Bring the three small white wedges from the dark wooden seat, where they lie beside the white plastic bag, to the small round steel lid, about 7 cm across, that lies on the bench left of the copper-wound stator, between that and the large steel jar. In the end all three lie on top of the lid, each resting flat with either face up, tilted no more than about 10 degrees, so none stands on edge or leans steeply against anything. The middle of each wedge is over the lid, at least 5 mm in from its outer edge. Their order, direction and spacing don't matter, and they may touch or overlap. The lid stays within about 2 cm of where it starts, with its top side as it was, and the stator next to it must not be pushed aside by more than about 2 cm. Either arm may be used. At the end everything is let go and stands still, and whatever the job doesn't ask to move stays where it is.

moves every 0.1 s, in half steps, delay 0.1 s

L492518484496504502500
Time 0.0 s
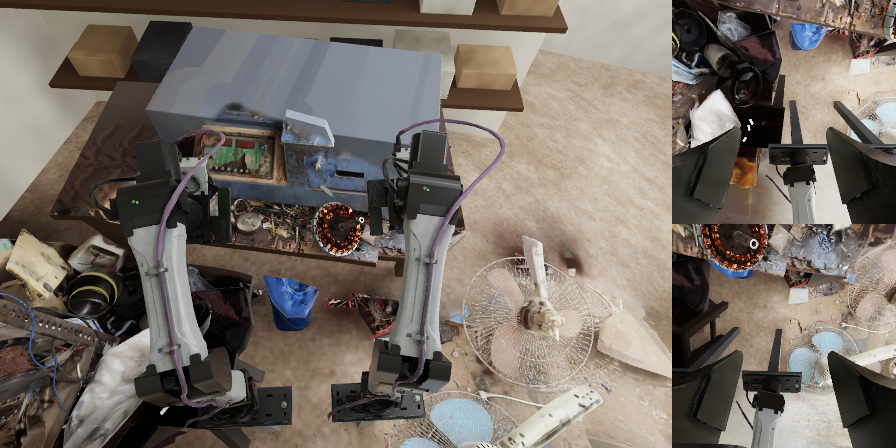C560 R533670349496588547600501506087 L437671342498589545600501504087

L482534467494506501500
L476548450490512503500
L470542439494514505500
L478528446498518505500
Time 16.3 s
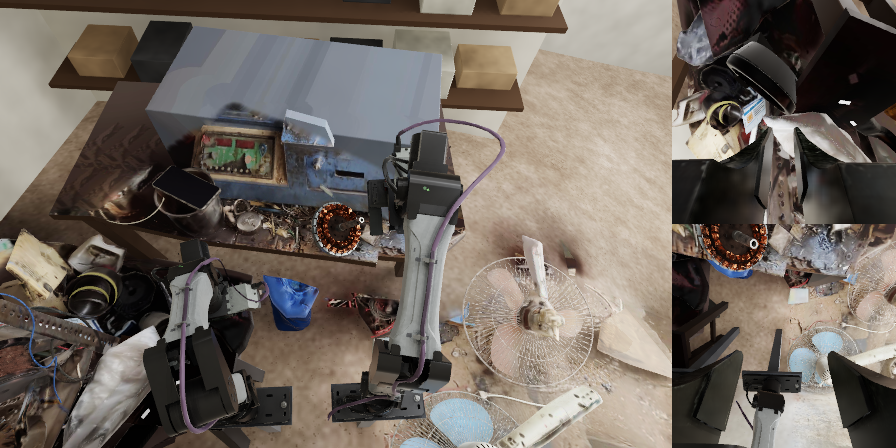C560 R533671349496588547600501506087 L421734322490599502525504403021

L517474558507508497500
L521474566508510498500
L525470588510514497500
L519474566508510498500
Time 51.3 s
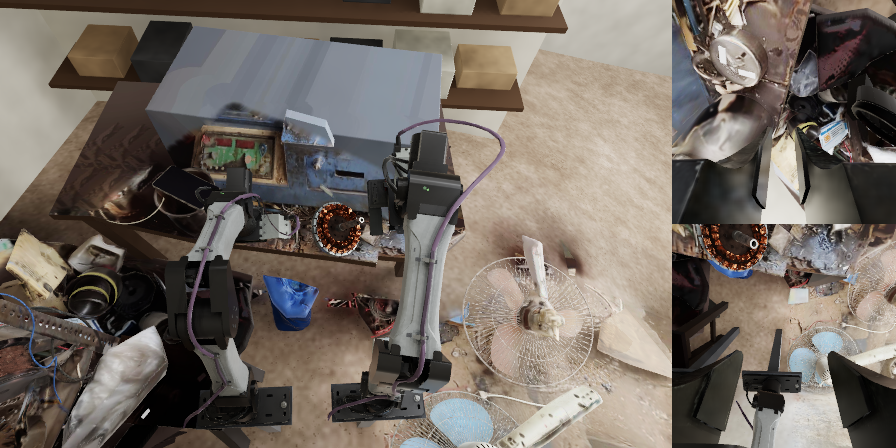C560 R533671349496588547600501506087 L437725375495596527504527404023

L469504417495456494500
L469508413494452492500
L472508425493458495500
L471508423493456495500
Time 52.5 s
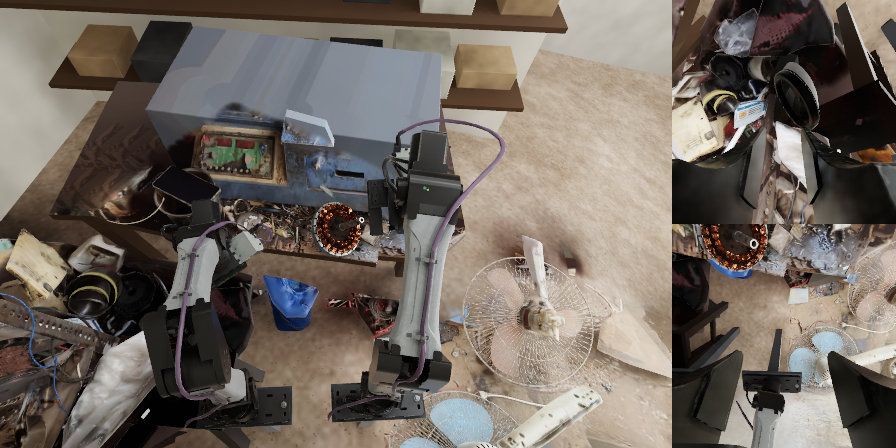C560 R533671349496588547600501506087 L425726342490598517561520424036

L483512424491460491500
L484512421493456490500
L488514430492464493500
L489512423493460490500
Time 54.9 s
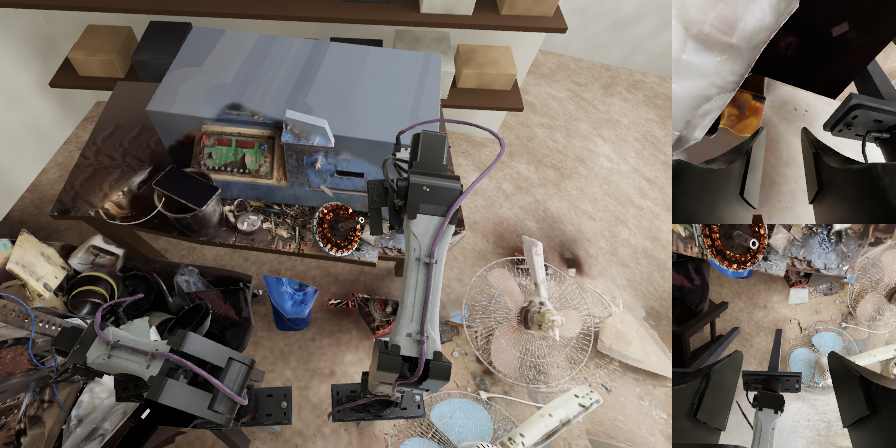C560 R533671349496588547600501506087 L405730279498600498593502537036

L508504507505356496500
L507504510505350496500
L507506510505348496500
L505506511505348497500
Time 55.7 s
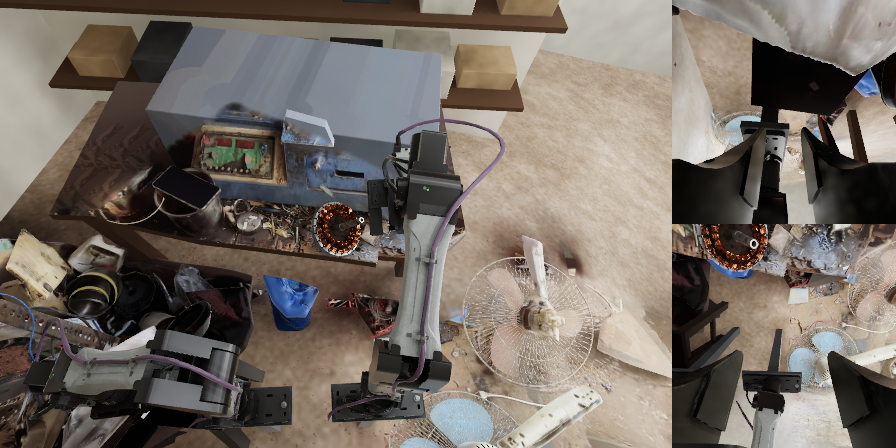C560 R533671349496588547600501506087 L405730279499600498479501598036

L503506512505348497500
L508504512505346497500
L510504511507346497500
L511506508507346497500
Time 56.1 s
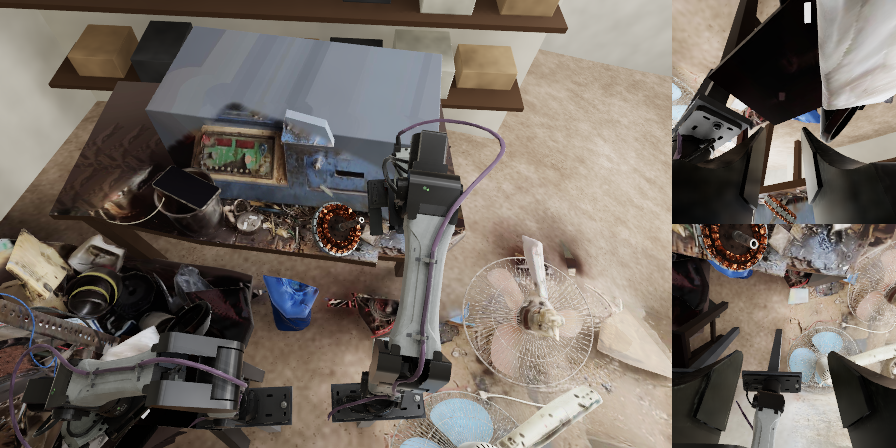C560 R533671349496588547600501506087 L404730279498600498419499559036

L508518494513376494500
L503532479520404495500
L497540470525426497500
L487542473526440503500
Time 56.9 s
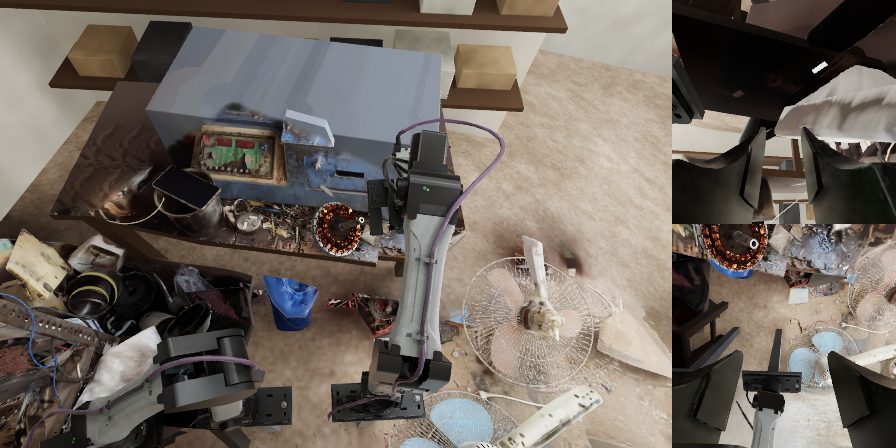C560 R533671349496588547600501506087 L403737272494599510402497478036

L473544495529452510500
L471546496529452510500
L467546500529452510500
L465546501529450510500
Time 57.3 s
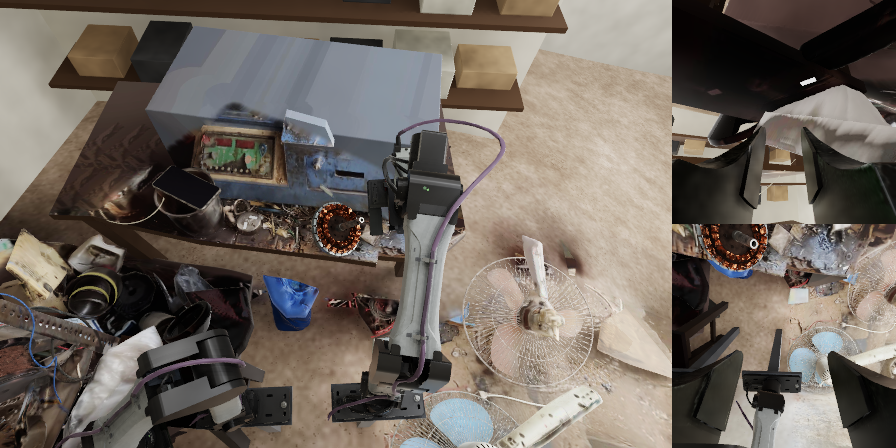C560 R533671349496588547600501506087 L400743269487597519412497453036

L461550506529450510500
L460552508528450513500
L466538508522462509500
L468532507516472510500
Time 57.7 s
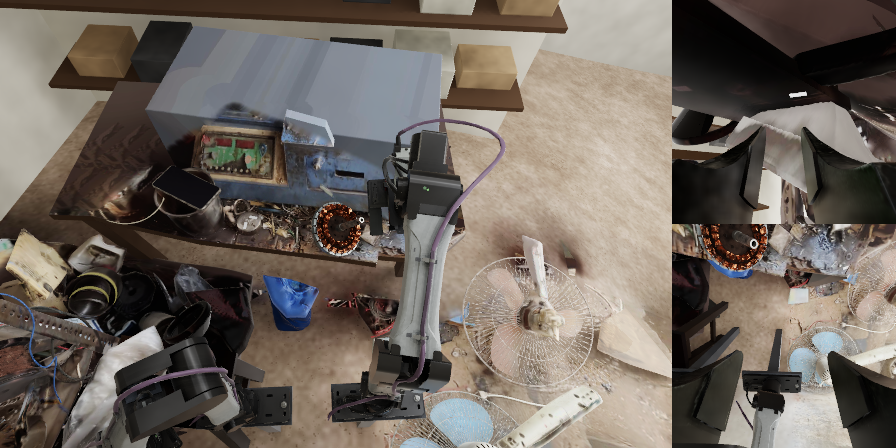C560 R533671349496588547600501506087 L397750269480595526422501437036

L465528506511480508500
L475532512512484506500
L481532516512488503500
L486524518511492504500
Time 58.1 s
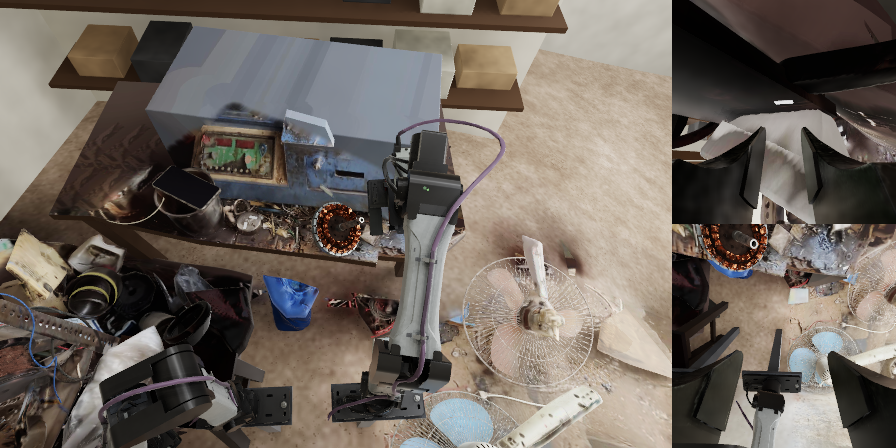C560 R533671349496588547600501506087 L392755269474593526431501428036

L488522517510494502500
L492522520509496500500
L494524521509498500500
L496524520509498500500
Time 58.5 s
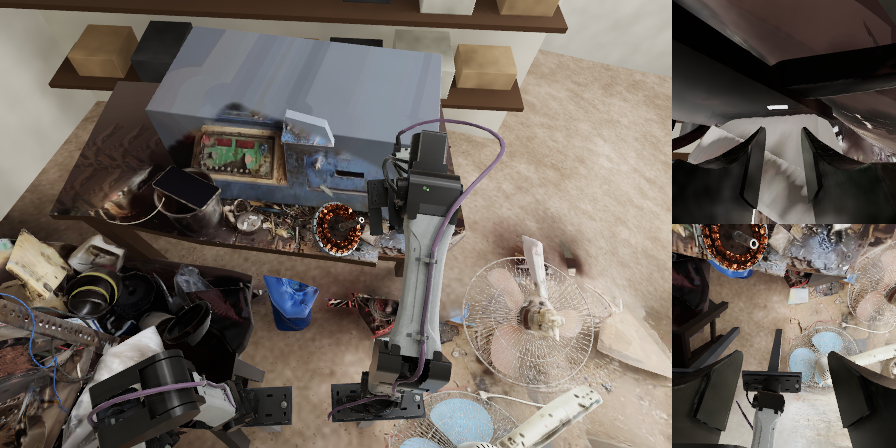C560 R533671349496588547600501506087 L389757269472592526432500426036

L498522519509498500500
L502518519508498498500
L505514520508500498500
L507512519510500497500
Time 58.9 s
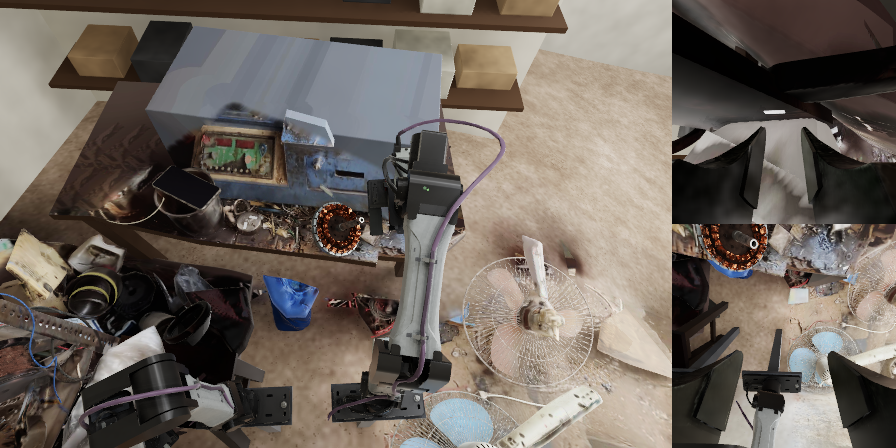C560 R533671349496588547600501506087 L388759269471592526433500426036

L509512518510500497500
L511512517509500496500
L508512516510500497500
L510510515508500498500
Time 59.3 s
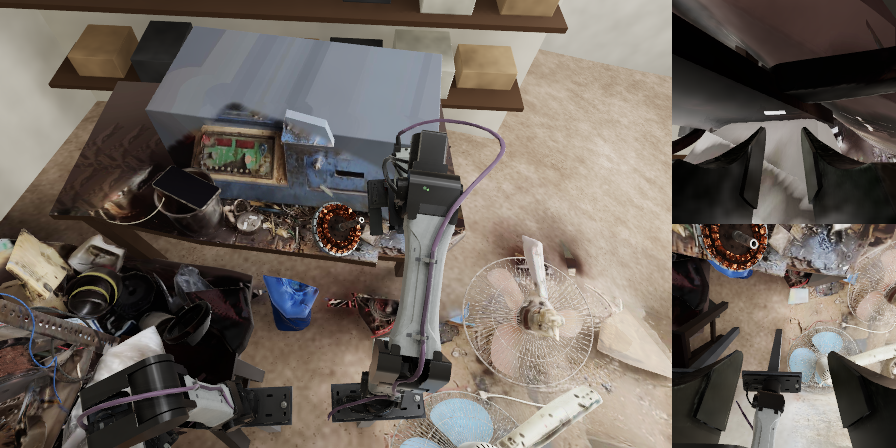C560 R533671349496588547600501506087 L388759270471592527433501426036

L506506513
L503502505
hold
hold
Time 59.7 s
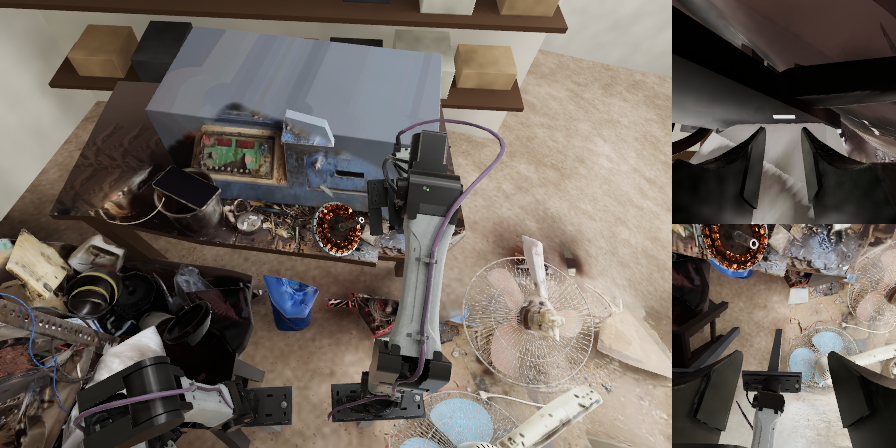C560 R533671349496588547600501506087 L389760272472591530433503426036

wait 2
L502506499
L504510500498500501500
L504514500497500504500
L502514499
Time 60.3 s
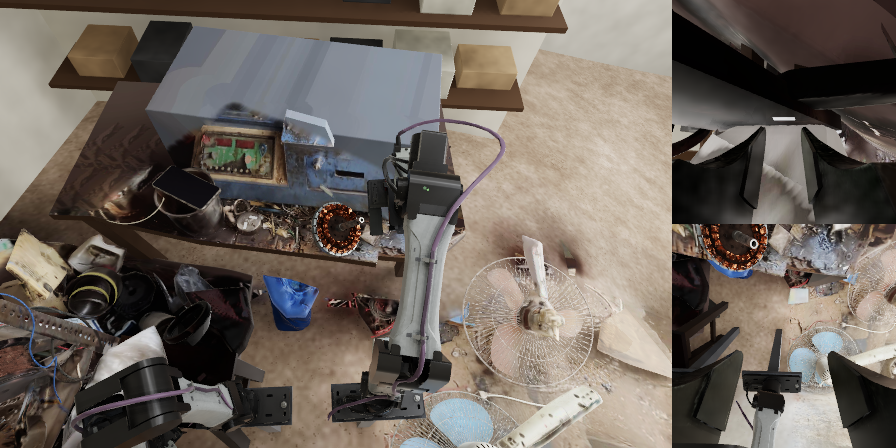C560 R533671349496588547600501506087 L389761272471591530433503426036

L498512496
L494508496495500504500
L496506497495500504500
L498508496
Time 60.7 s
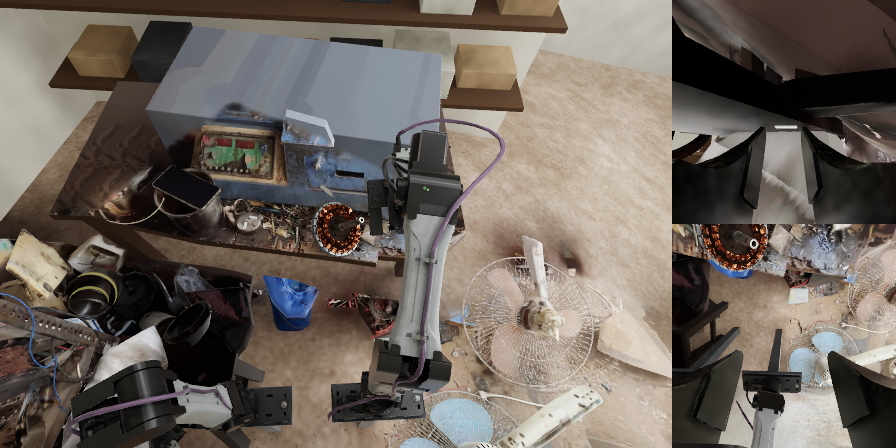C560 R533671349496588547600501506087 L390763272470591529433502426036

L499508498497500504500
L499508498
L499506498
L501504497
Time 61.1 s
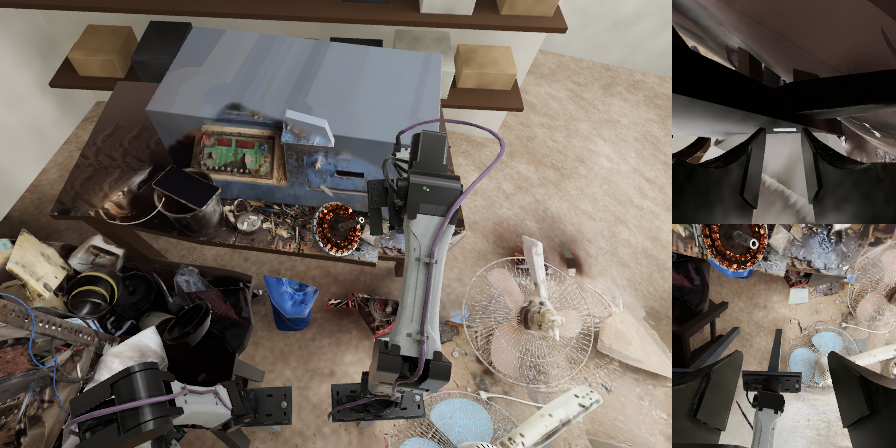C560 R533671349496588547600501506087 L389764272469590529433500426036

L504504498
L505504497
L505504497
L505504497
L504504498
L504504498
L505504497
L504504498
L504504498
L504504500
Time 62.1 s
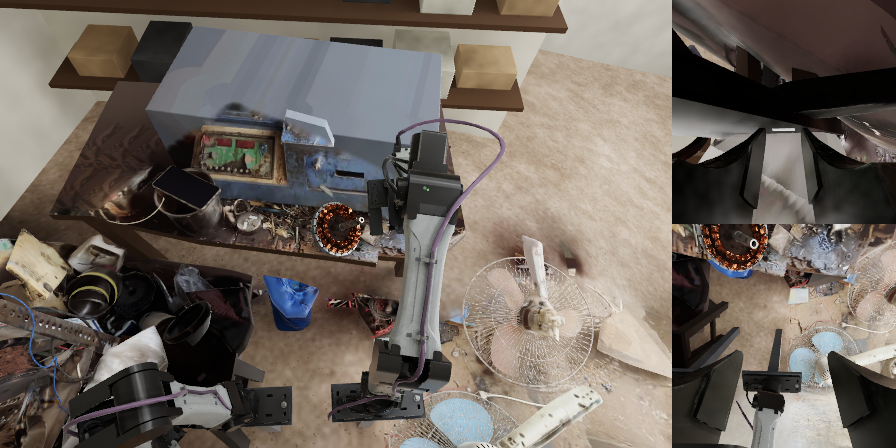C560 R533671349496588547600501506087 L389764272468590529433499426036

L504504498
L504504500
L504502500
L504502500
L504502500
L503502501
L503502501
L504502500
L504502500499498498494
L504502500499498498494
L504502500499500498488
L503502501499500498488
L504502500499500498488
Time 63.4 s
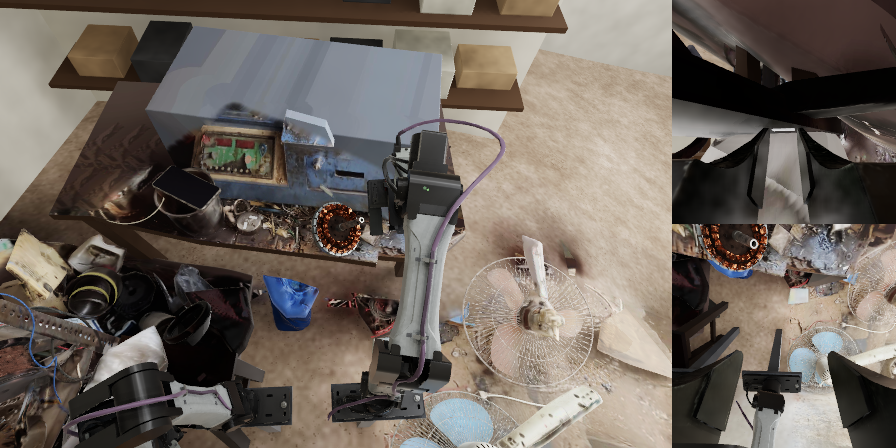C560 R533671349496588547600501506087 L389764272467590529433499426025

L504502500501500497488
L504502500501500497489
L504502500501500497494
L503502501499500498494
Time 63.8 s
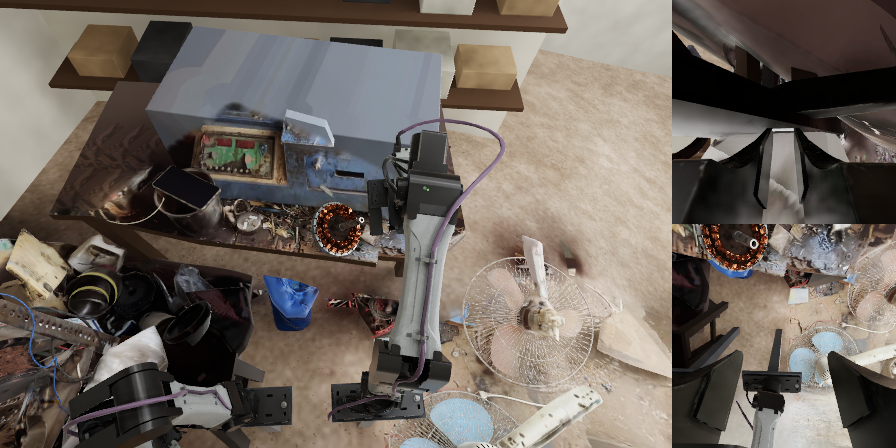C560 R533671349496588547600501506087 L389764272467590528433499426021

L503502501501500497494
L504502500501500497504
L504502500
L503502501
L503502501
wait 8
L510488497
L519472493
L534450488498502496500
L538426482
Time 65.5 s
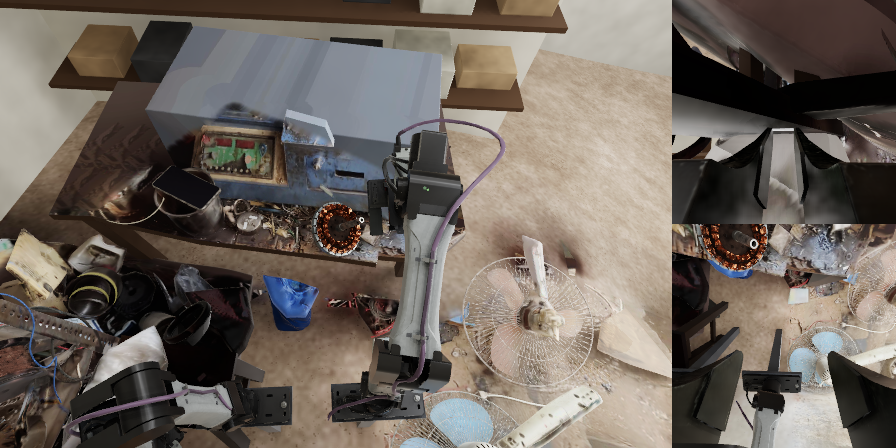C560 R533671349496588547600501506087 L391763272471591528433501426021

L527414487492520506500
L522416494487534506500
L513424500484546503500
L506426499482550504500
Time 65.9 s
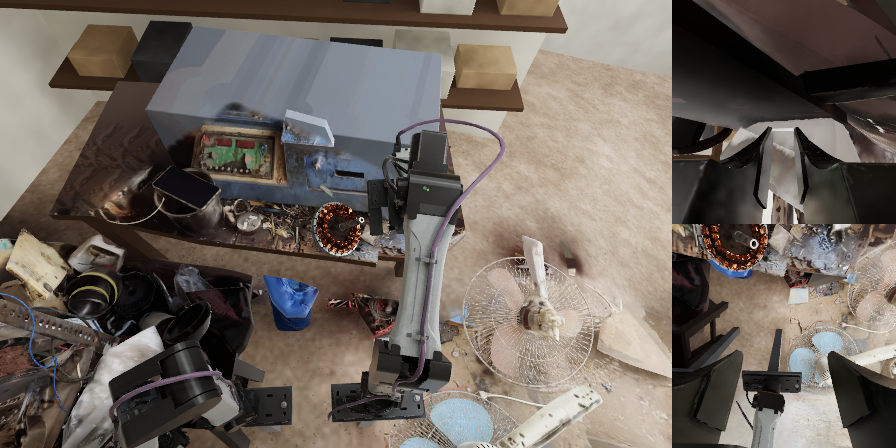C560 R533671349496588547600501506087 L398756270477594526429502429021

L504430505480552505500
L504432509480552505500
L500434513480552505500
L495434513478550506500
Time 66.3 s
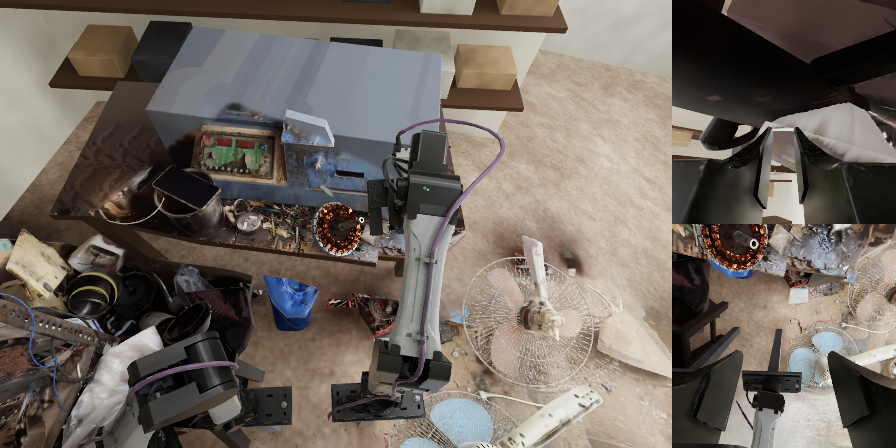C560 R533671349496588547600501506087 L403748270489597521413501450021

L493436517478550506500
L492436520479550508500
L491436522479548508500
L488438526479548508500
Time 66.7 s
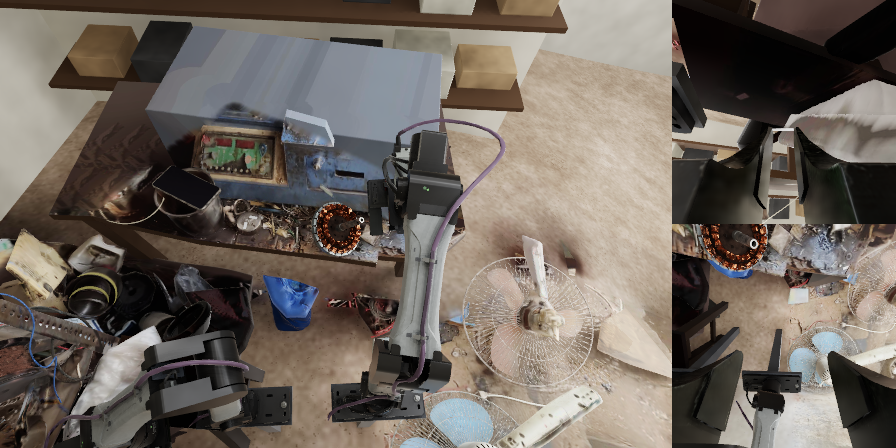C560 R533671349496588547600501506087 L406742274500599513403503475021

L487434533479546508500
L487432537482544509500
L484444526488570512500
L482458513498598514500
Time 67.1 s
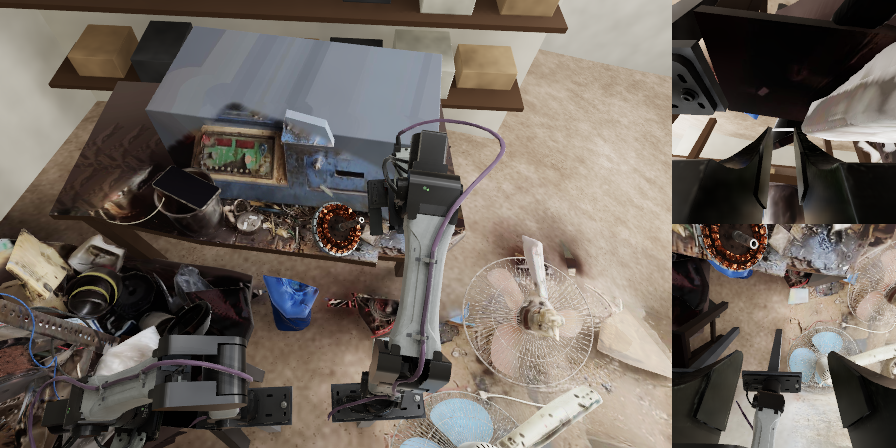C560 R533671349496588547600501506087 L407736279507600502400507502021

L478470506503622516500
L476478505507638514500
L474480506509646514500
L471480505511648514500
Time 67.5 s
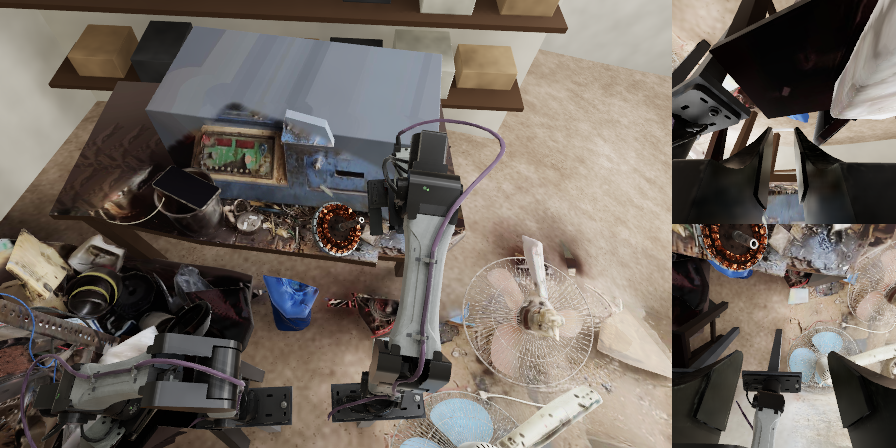C560 R533671349496588547600501506087 L409733280508600498416508554021

L470482506512650516500
L468484507512652516500
L465484506512652516500
L459484507514652515500
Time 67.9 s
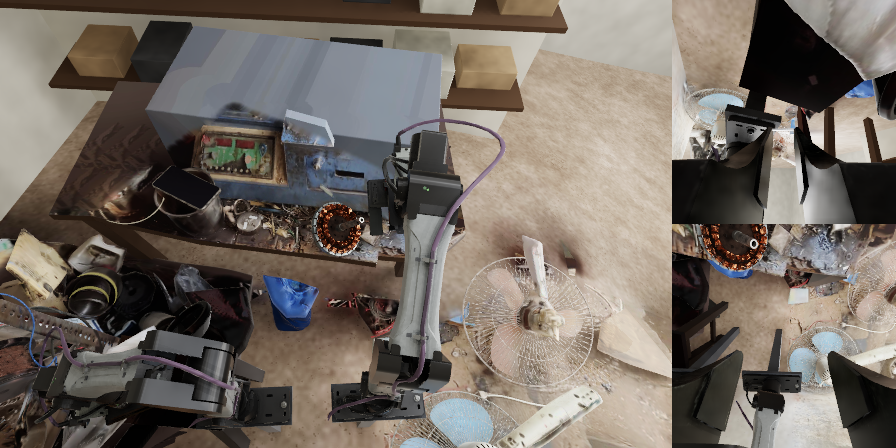C560 R533671349496588547600501506087 L411733279509600497474505596021

L457486508514650515500
L458486509516650515500
L459486511516650515500
L461488512516650515500
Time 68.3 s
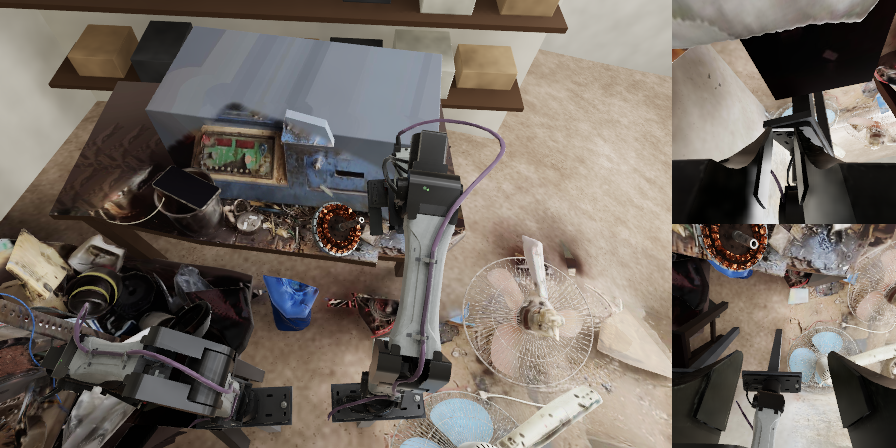C560 R533671349496588547600501506087 L411733278509599496537500593021

L464488513516650515500
L470488512517650512500
L478484537516618515500
L488482563517584516500
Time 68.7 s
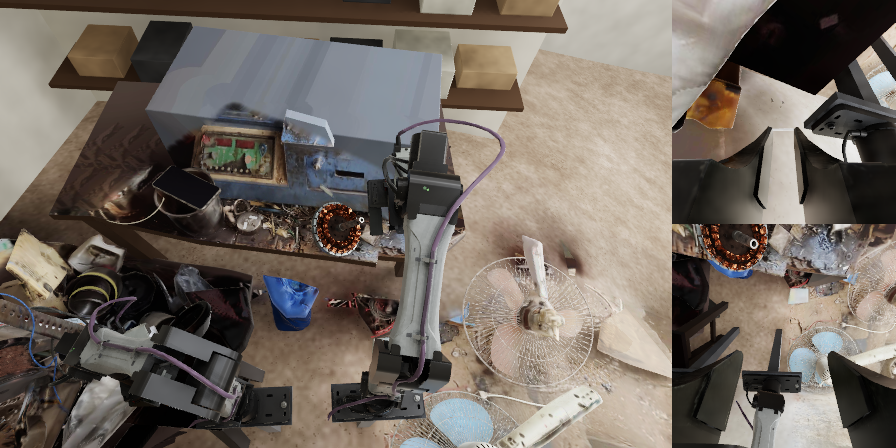C560 R533671349496588547600501506087 L409733277508599494592494538021

L499482589517560516500
L508482598517546516500
L508482590518534514500
L511482590519530515500
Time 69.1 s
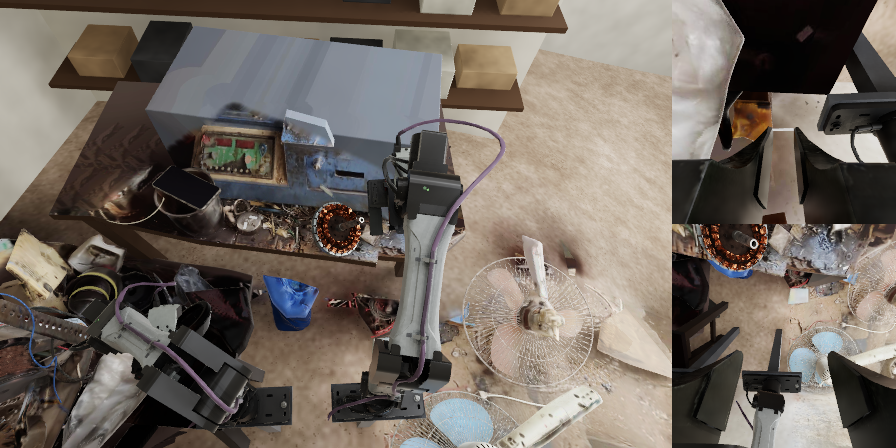C560 R533671349496588547600501506087 L411732288505600493600495501021

L511480597520530515500
L509478591522526514500
L507476597525528515500
L504474605528530516500
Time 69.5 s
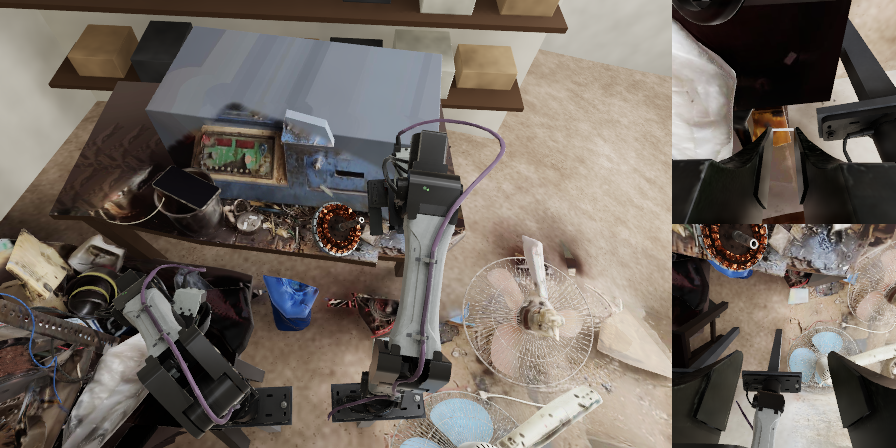C560 R533671349496588547600501506087 L415732297503600492598496481021

L498474597527526514500
L498476606528528513500
L499478614528534513500
L498480601528528511500
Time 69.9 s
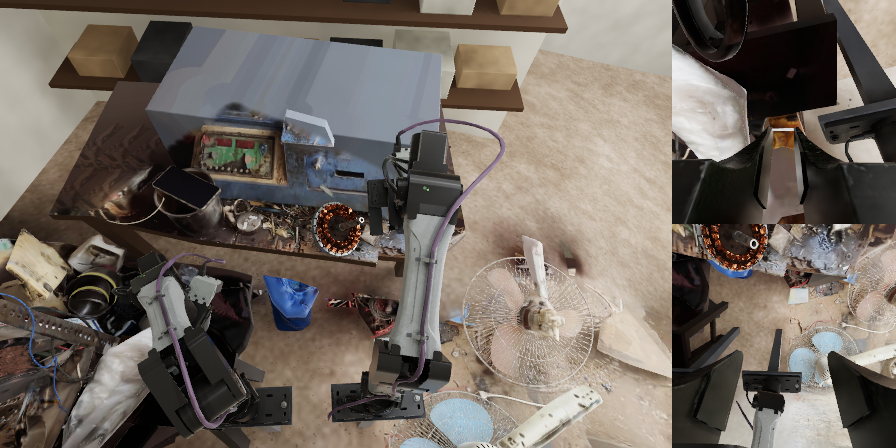C560 R533671349496588547600501506087 L419730306499600493593498464021

L500478609529532510500
L500476615529536510500
L506476632532548511500
L512476639534552510500
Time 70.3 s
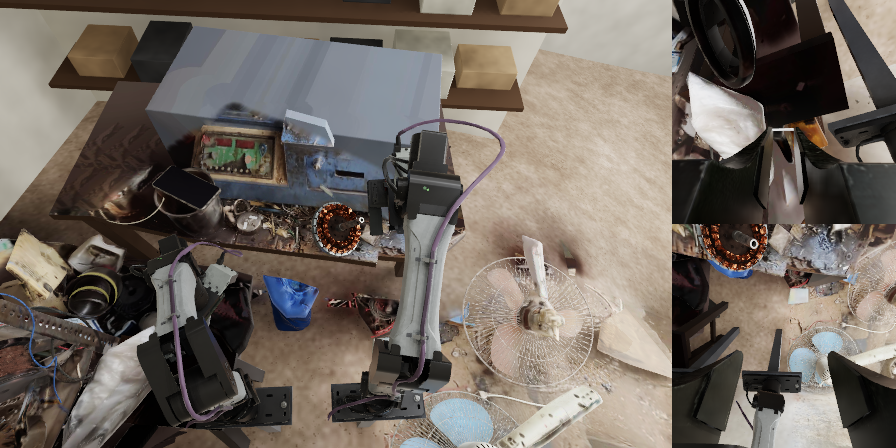C560 R533671349496588547600501506087 L421730315496600495585501448021

L514474638533554508500
L514472640533554508500
L517472641532556507500
L519472640532556507500
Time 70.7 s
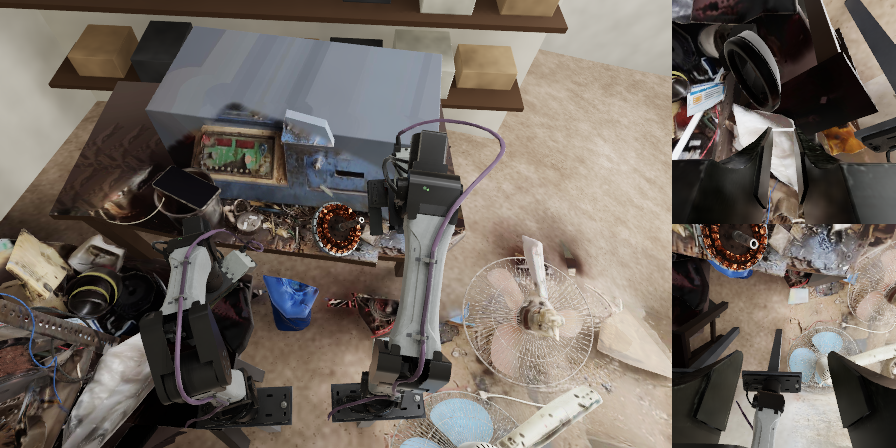C560 R533671349496588547600501506087 L424729329493600499568504426021

L522470643531556505500
L523470644531558505500
L527468647532558502500
L528468644532558502500
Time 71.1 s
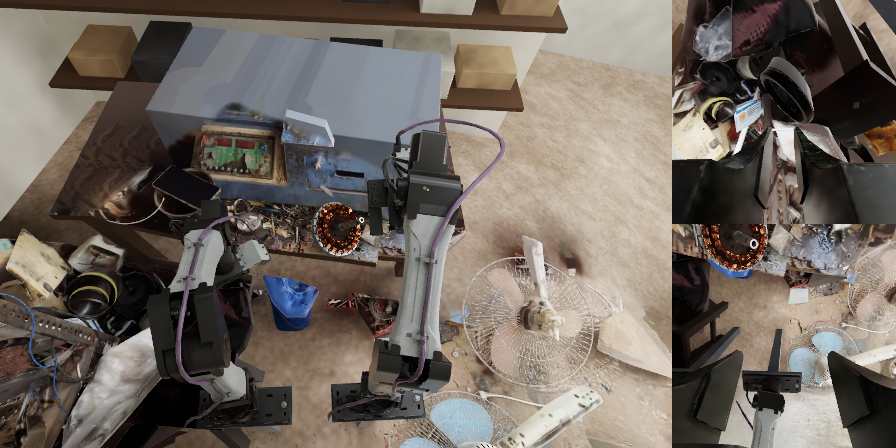C560 R533671349496588547600501506087 L428729343492600503545507411021

L523468620531544500500
L527470620530542499500
L532470625529544499500
L532470620528540498500
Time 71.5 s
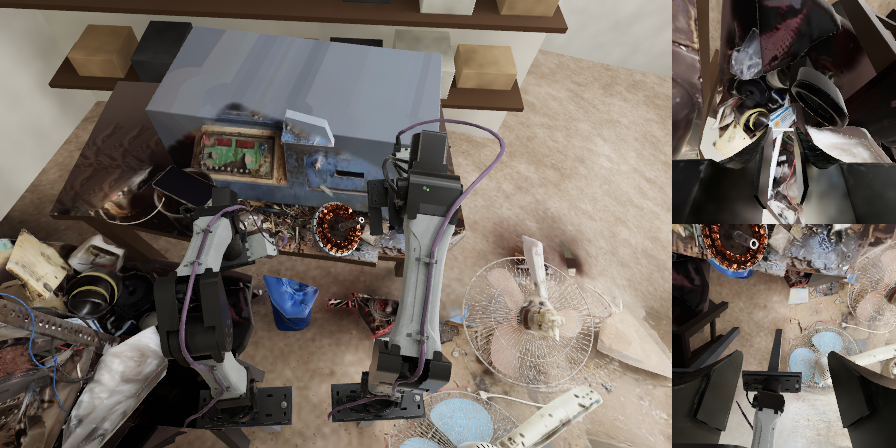C560 R533671349496588547600501506087 L430728354491599507524509403021

L537474622528540498500
L538474624530540497500
L540474628530540497500
L543480630529540495500
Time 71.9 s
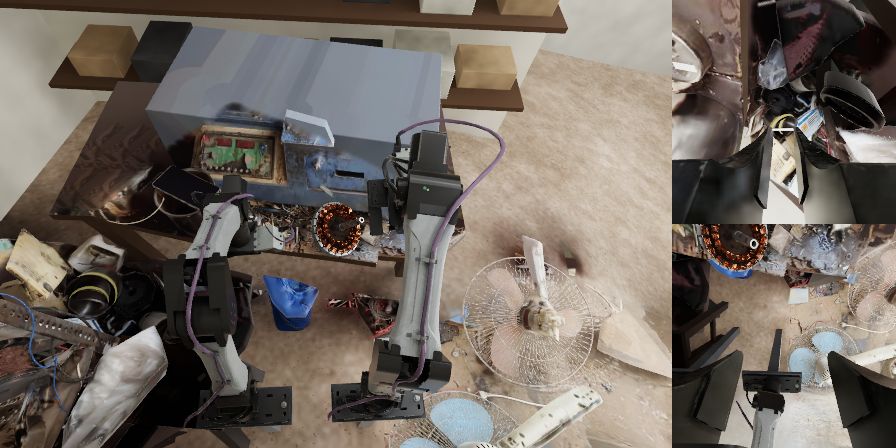C560 R533671349496588547600501506087 L433729365491599510506510401021

L544484628529536495500
L543486621528532493500
L536482598528524493500
L536482587527516491500
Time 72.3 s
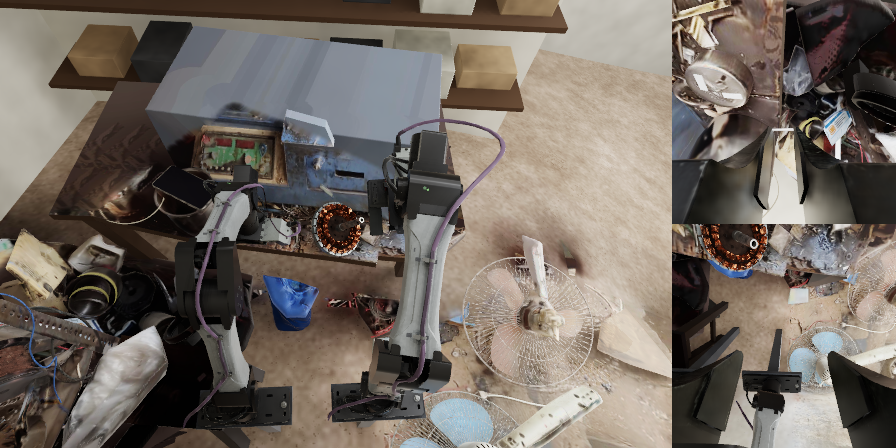C560 R533671349496588547600501506087 L437732377492599512491511401021

L535484581527510491500
L536486583527508491500
L534488579526506490500
L529484575526506490500
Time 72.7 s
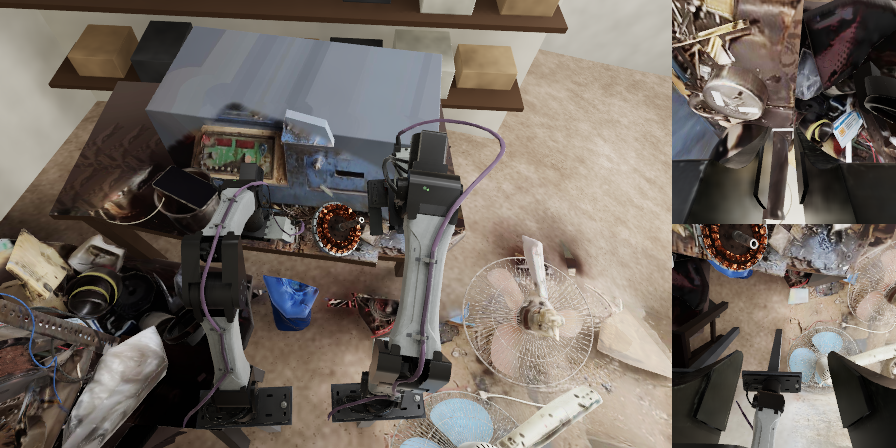C560 R533671349496588547600501506087 L439735380492599512487511401021

L529480573526504490500
L528480571527504491500
L529482568526504490500
L530484567526504490500
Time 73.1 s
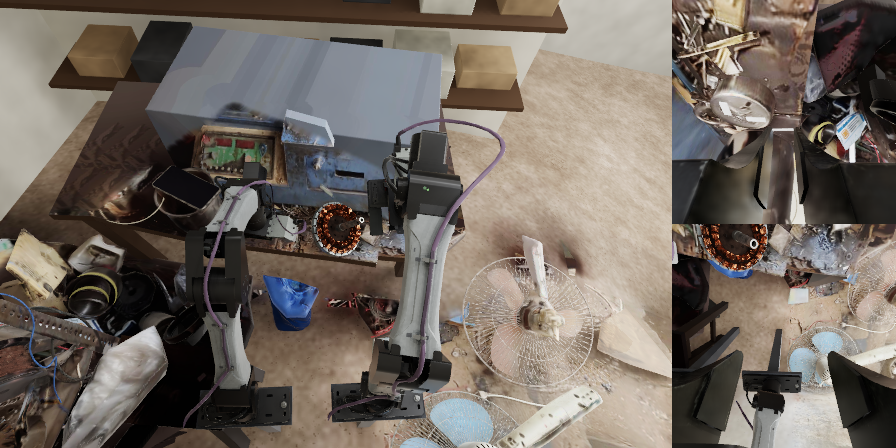C560 R533671349496588547600501506087 L440737383492599512486511402021

L527480565526502490500
L526474563528502489500
L523472562528502489500
L523470560526502490500
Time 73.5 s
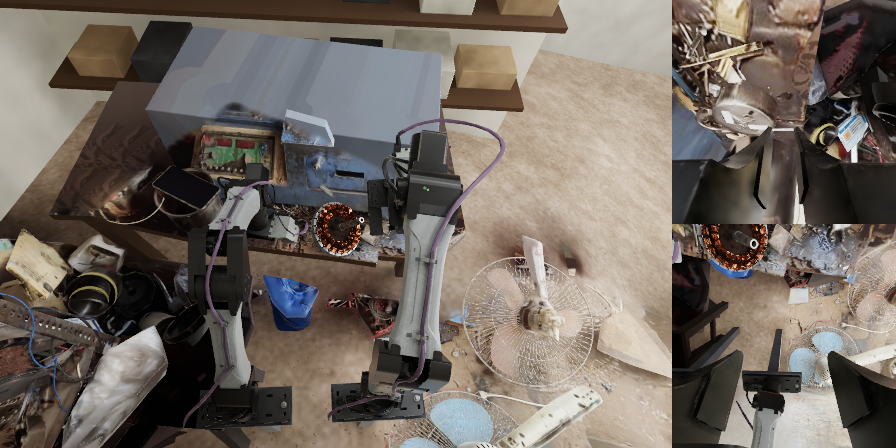C560 R533671349496588547600501506087 L441738384492599512485511402021

L523470558526502490500
L523470556526502490500
L522474549524502490500
L517480539518500491500
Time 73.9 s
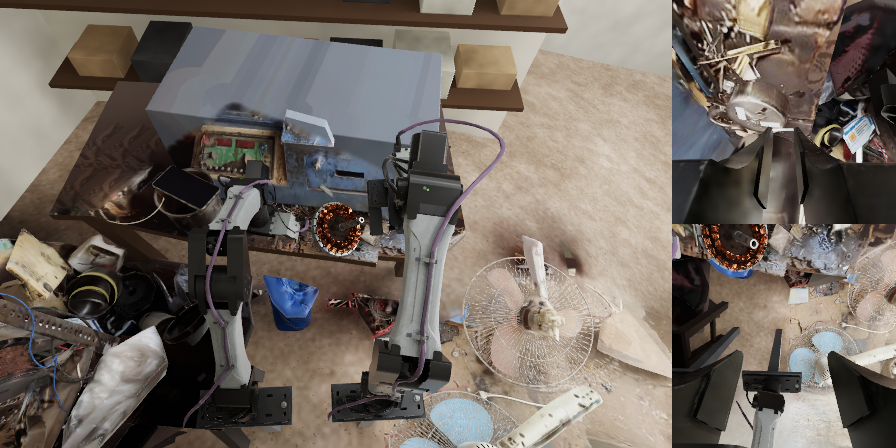C560 R533671349496588547600501506087 L442737387493598516485515402021

L510482526513500494500
L506486517509500496500
L503492505
L499496498
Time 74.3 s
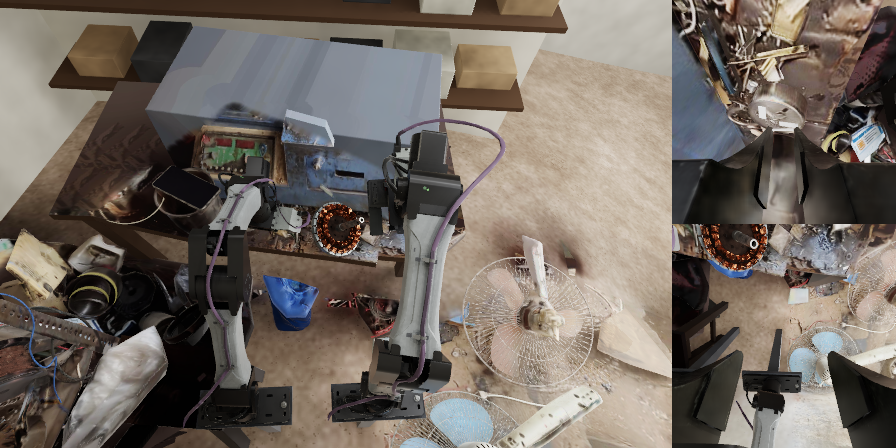C560 R533671349496588547600501506087 L443735391496597522485522404021

L498496496
L497496495
L498496496
L497496495
L498498496
L498498496
L498496496
L498498496
L498498496
L496502500
L495508503
L495510503
L495514503
L497516504
L496516502
L496516502498500501514
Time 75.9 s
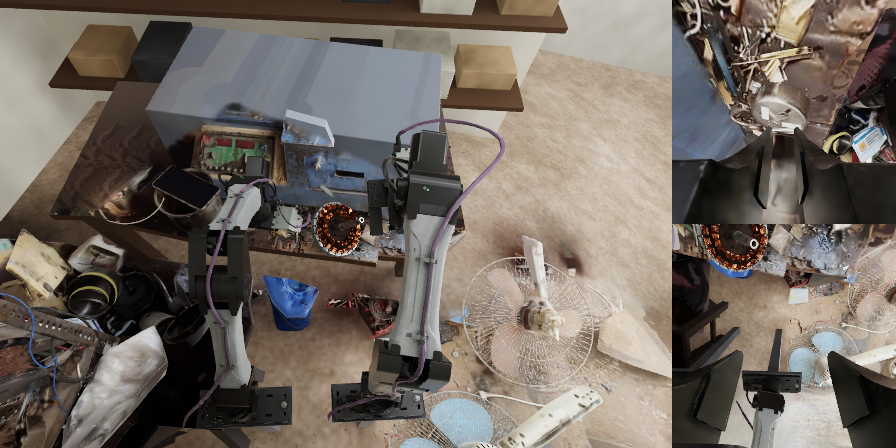C560 R533671349496588547600501506087 L444735391497597523485522404021

L496516500498500501509
L498516501498500501505
L498516501
L498514501
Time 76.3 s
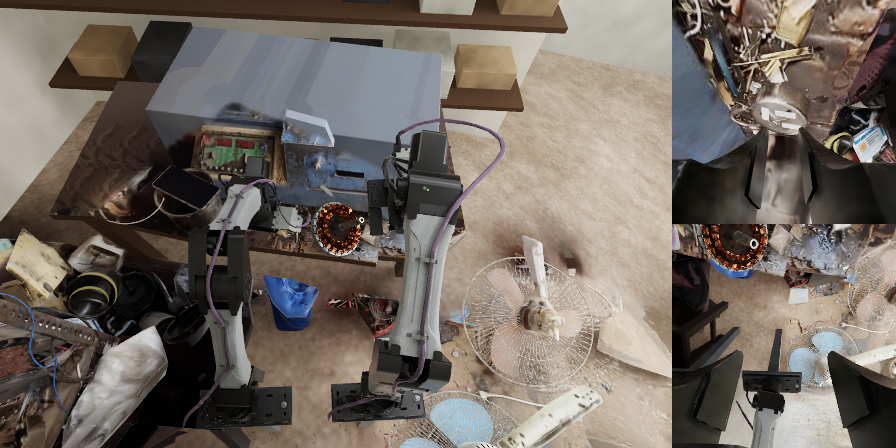C560 R533671349496588547600501506087 L444736392497597524485523404030

L497514499
L497514499
L497500495
L497484490
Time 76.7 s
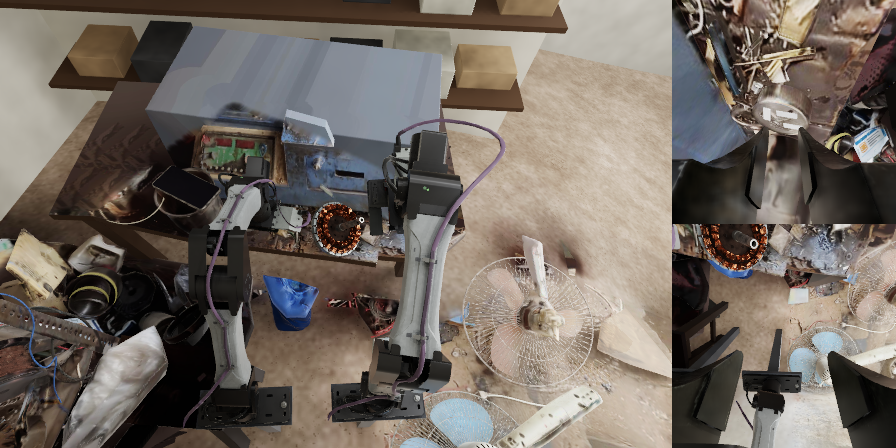C560 R533671349496588547600501506087 L444736392497597524485523404030

L493458481
L490430474
L483410466
L477388467
L478398477507500501500
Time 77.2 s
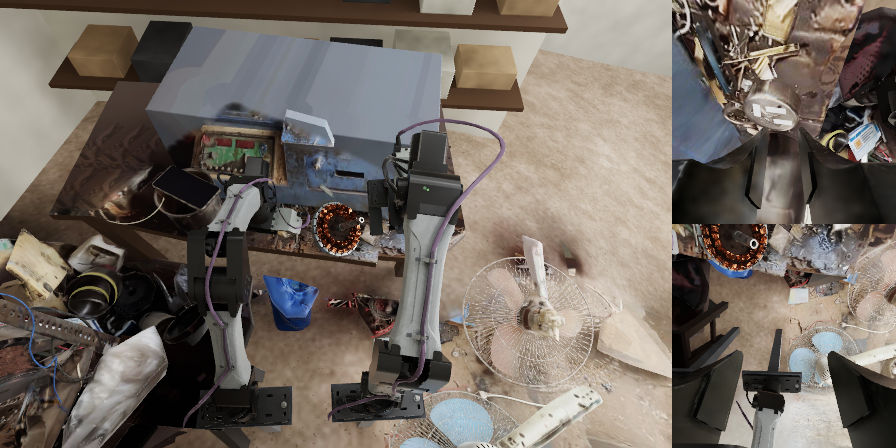C560 R533671349496588547600501506087 L443733388497598521485520403030

L484424485
L492452488
L494466492
L495466494
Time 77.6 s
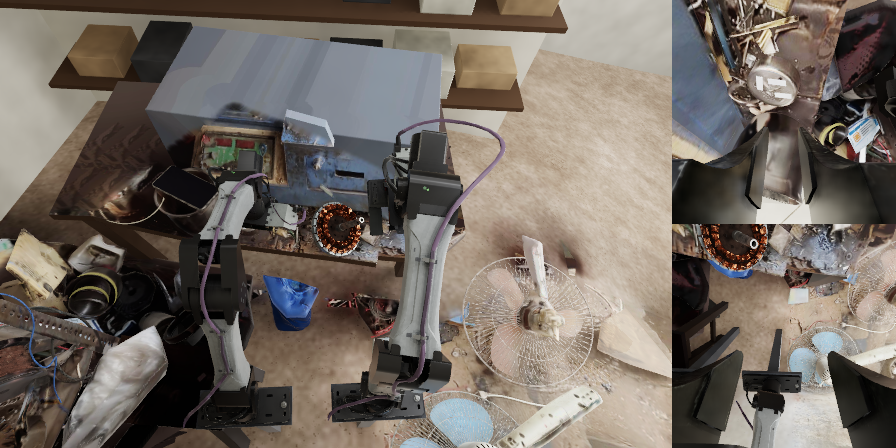C560 R533671349496588547600501506087 L441726387497597523486522404030

L495466498
L496472500
L498480501
L500492500
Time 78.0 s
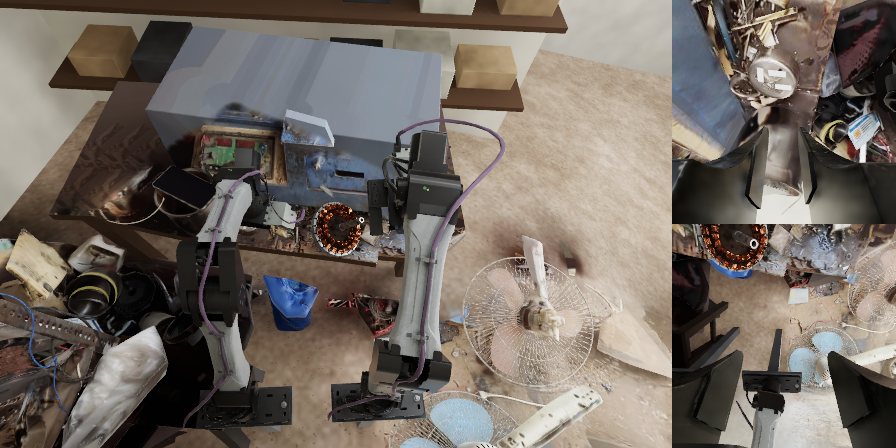C560 R533671349496588547600501506087 L441722386496597523485522404030

hold
hold
hold
hold
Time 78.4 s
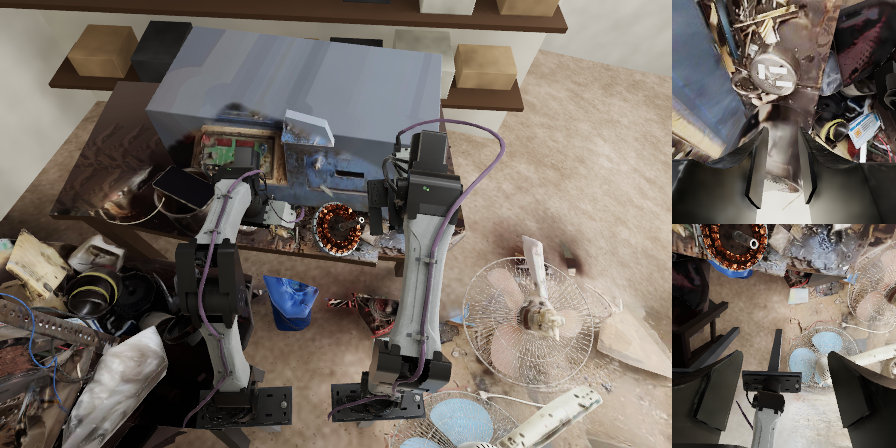C560 R533671349496588547600501506087 L441721386496597523485523404030

hold
hold
hold
hold
